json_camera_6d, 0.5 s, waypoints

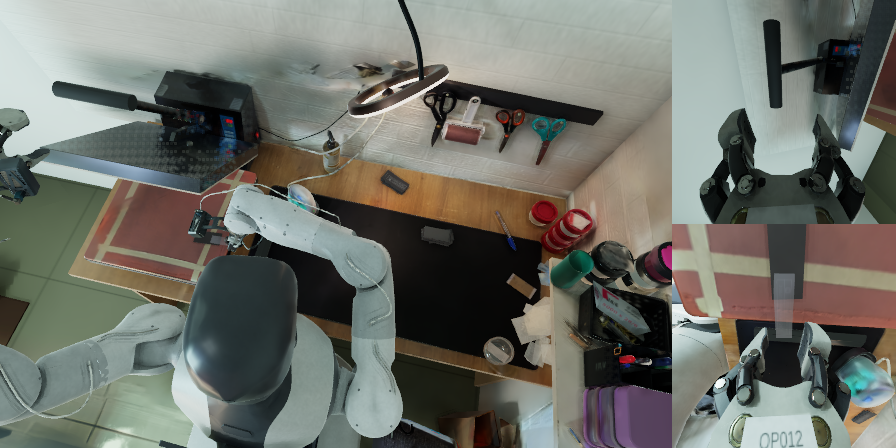R -294 48 1200, -34 34 88, 18 -89 41, 43. L -559 -169 774, 53 -64 56, -5 63 77, 83. Camera 1234, 0 -42 -91
{"right": {"position": [-0.294, 0.048, 1.200], "rotation": [-0.924, -0.296, -0.243, 0.179, -0.894, 0.410], "gripper": 0.043}, "left": {"position": [-0.559, -0.169, 0.774], "rotation": [0.846, 0.440, -0.301, -0.053, 0.631, 0.774], "gripper": 0.083}}

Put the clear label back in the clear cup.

{"right": {"position": [-0.294, 0.055, 1.210], "rotation": [-0.926, -0.290, -0.244, 0.171, -0.894, 0.414], "gripper": 0.018}, "left": {"position": [-0.559, -0.169, 0.774], "rotation": [0.845, 0.442, -0.301, -0.054, 0.631, 0.773], "gripper": 0.084}}
